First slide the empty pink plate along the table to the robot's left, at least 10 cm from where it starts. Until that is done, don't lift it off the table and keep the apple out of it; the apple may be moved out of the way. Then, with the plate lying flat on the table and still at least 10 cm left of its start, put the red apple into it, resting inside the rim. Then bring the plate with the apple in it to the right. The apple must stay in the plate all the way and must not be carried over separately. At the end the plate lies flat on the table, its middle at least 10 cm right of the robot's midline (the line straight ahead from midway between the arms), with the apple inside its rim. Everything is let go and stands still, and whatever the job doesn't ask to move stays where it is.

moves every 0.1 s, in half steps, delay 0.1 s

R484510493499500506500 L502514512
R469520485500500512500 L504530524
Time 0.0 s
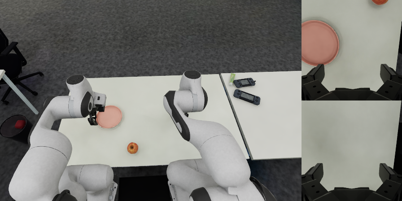C556 R546714370501600497506497400085e555628254 L425712363501600500504500400085e430628247

R440542471499500518500 L508560545
R415560457500500522500 L512586563
R392580443502500522500 L519616580
R376592434502502522500 L524636593496498501500
R368598427504502522500 L529648602494496501500
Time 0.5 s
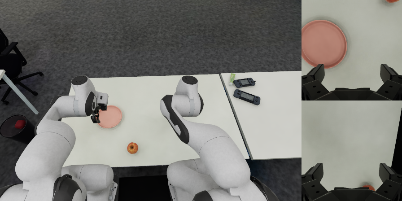C556 R528725363487599495507496400085e559629253 L426727375500600502503502400085e429623263

R368600425504504520500 L530652606494496499500
R370600425504504520500 L531648612494496499500
R372598426504504520500 L528646617496496499500
R375598428502504520500 L527634611
R375600430499504518500 L523624601
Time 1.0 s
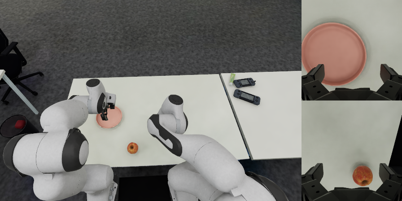C556 R503741350473596498508500400085e563628257 L430752392501600501505501400085e428622294

R386596436499504518500 L520600584
R396592442497504517500 L515580568
R421578456499502514500e458460622 L511550547
R442566470499502514500 L507528529
R468548484498500509500 L505512517
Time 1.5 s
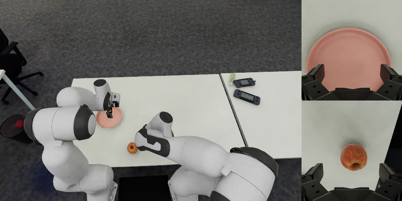C556 R485752340461592498505500400085e563623268 L432763401501600499505499400085e428626312

R487532496 L504504509
R495518505 L503504506
R496508509 L502504502
R495506507 L502506500
R496506503 L500504498
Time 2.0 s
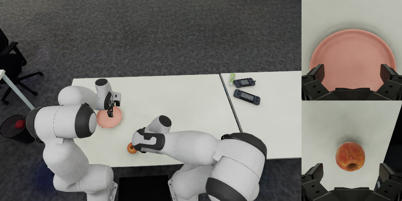C556 R484755340459591497505499400085e561621276 L432763402500600500505500400085e428626313

R498506500
R500506500
hold
hold
hold
